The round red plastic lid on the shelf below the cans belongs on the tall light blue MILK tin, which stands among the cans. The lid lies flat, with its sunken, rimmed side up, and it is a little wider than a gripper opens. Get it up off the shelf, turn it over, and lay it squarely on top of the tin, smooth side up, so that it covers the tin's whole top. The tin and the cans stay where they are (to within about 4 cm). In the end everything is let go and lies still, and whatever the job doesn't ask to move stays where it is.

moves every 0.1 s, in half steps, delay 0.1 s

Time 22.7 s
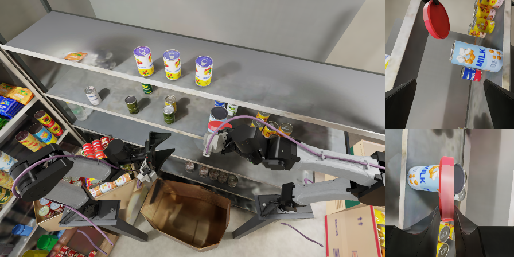C557 R531658353450544575510418556017 L482673346599492511510597480087

R540498524551512462490 L490542492490502508500
R535500527543512464490 L490540492490500508500
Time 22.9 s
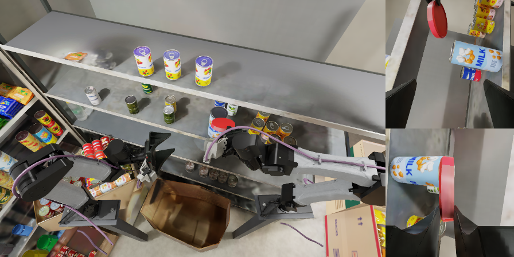C557 R534659355455537581503410543017 L482673346599492511510597480087

R524496534532510470490 L490540492490500508500
R512494538524508478490 L490540494490500508500
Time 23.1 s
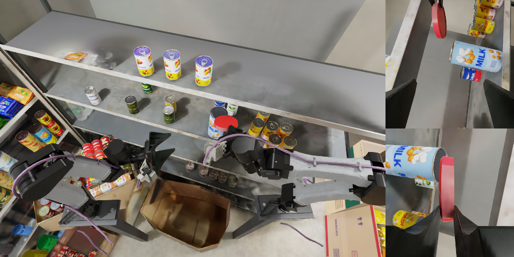C557 R536661357460532586495406533017 L482673346599492511510597480087

R504494536515506484490 L490540492490500508500
R499500533508504488490 L490540492490500508500
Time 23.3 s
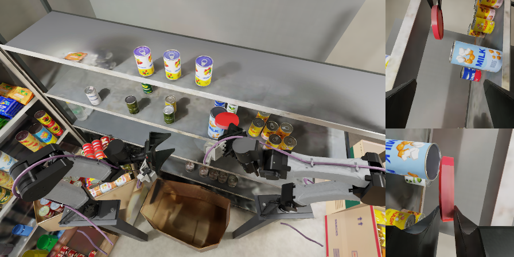C557 R537660360463528589491404526017 L482673346599492511510597480087

R496500521505502493490 L490540492490500508500
R494498511 L490540492490500508500
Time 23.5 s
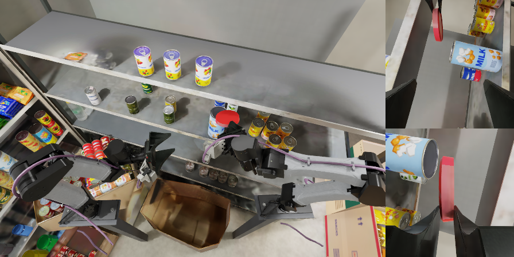C557 R537660361465528589488404525017 L482673346599492511510597480087

R491498506 L490540492490502508500
R491498506 L493532495491502506500
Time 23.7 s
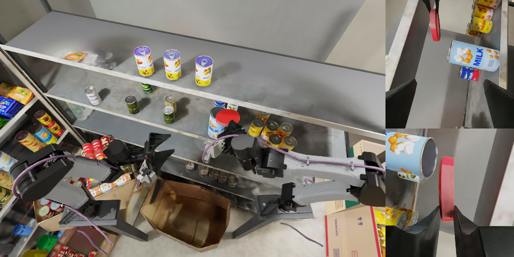C557 R538660362465528590487404524017 L482675345599493511509597479087

R491498506 L496522499493500504500
R493498506 L498522498493500504500
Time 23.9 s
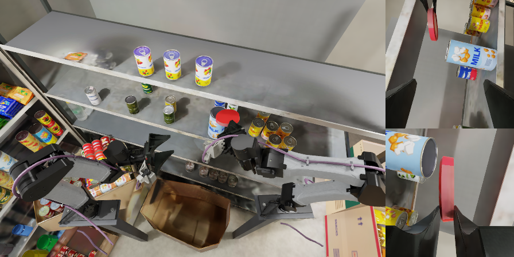C557 R538660362465528589486404524017 L482676345599494511508597478087

R493498504 L498522498493500504500
R493498504 L498520498493500504500
R493498504 L498520498493500504500
R491498504 L498520498493500504500
R493498504 L498520498493500504500
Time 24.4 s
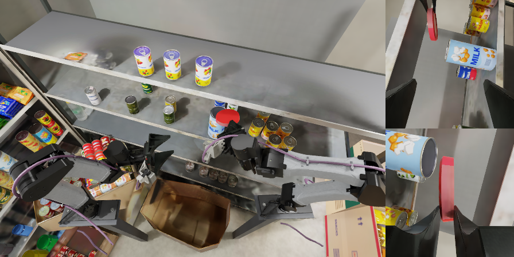C557 R537660362465528590486404524017 L481676345599494511508597478087

R493498504 L498520498493500504500
R495496503 L500516500495500503500
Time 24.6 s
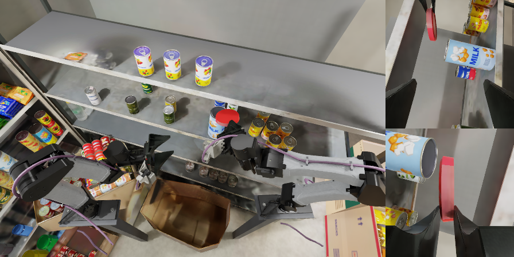C557 R537660362465528590486404524017 L481676345599494511508597477087

R495496503 L500514500
R495496503 L500510500
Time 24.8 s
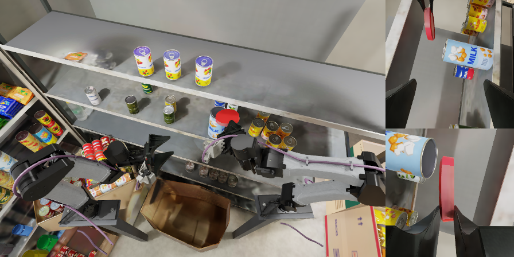C557 R537660362465528590486404524017 L481677345599495511507597476087

R493496504 L500508500
R495496503 L500506500
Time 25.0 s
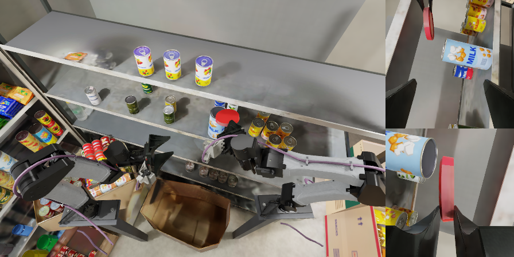C557 R537660362465528590486404524017 L481678345599495511507597476087

R495496503 L500506500
R495496503 L500506500
R495496503 L500506500
R492496502 L500506500
R492496502 L500506500
R494496501 L500506500
R494496501
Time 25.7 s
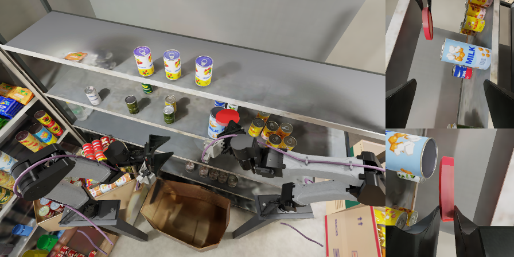C557 R537660362465528590486404524017 L481678345599496511507597475087

R494496501
R494496501
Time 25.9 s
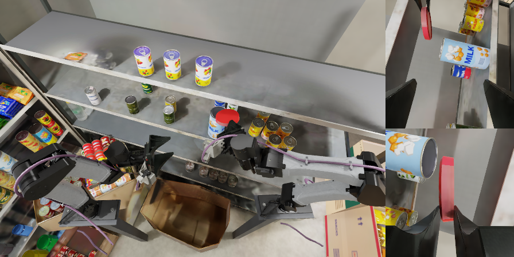C557 R537660362465528590486404524017 L481679345599496511506597475087

R494496501
R494496501
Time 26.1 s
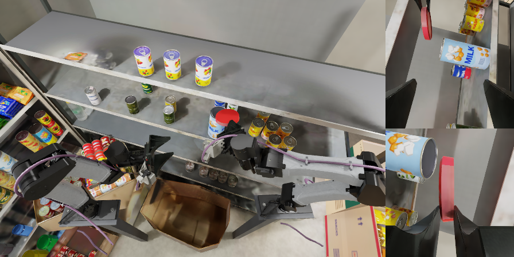C557 R537660362465527590486404524017 L481679345599496511507597475087

R494496501
R496496501
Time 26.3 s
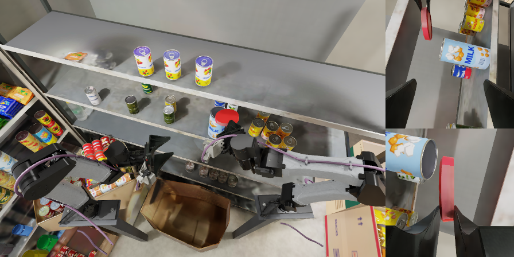C557 R537660362465528589486404524017 L481679345599496511507597475087

R496494501
R498494502
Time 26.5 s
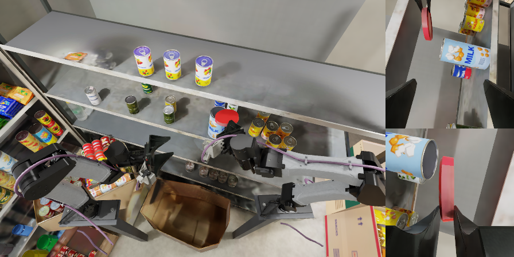C557 R537661362465528589486404524017 L481679345599496511507597475087

R498494502
R494504530
R490512555
R490518547
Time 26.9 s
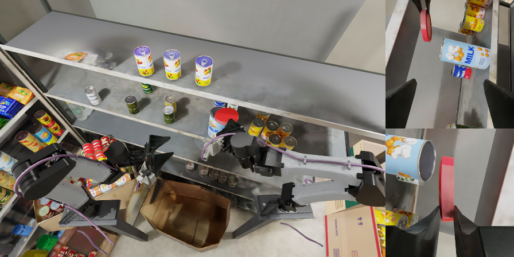C557 R537661367466526591491403524017 L481679345599496511507597475087

R484524540497494495490
R479520537500492498490
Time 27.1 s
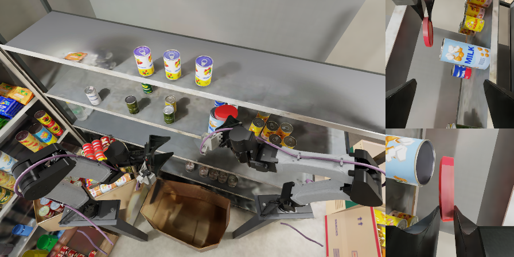C557 R537662370467527590490404525017 L481679345599496511507597475087

R484518532500494498490
R485520526499494496490
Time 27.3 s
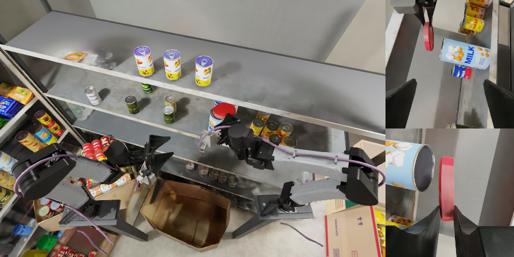C557 R536664374466526590491404525017 L481679345599496511507597475087

R487518523499494496490
R488518521499496496490
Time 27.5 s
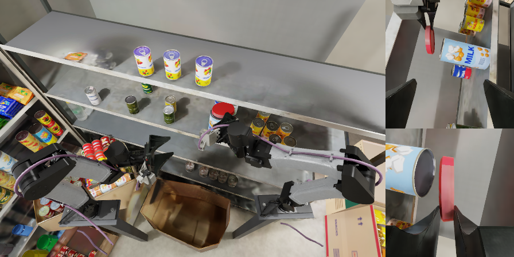C557 R535665376465526590491404524017 L481679345599496511507597475087

R489518517499496496490
R491514514
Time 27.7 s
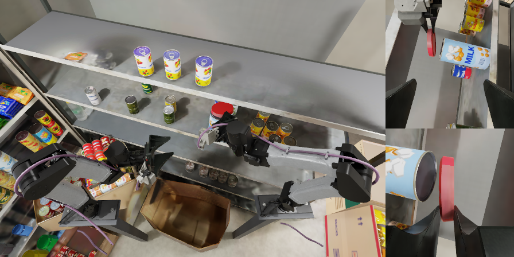C557 R534666378465527590490404525017 L481679345599496511507597475087

R493514514
R494512510
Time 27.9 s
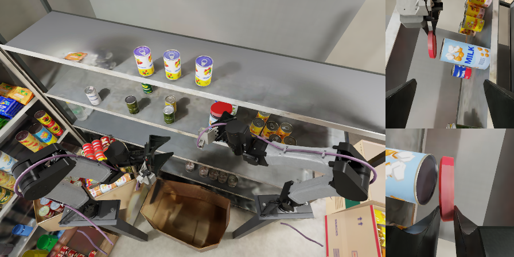C557 R534667379465526590490404524017 L481679345599496511507597475087

R493512508
R492512510
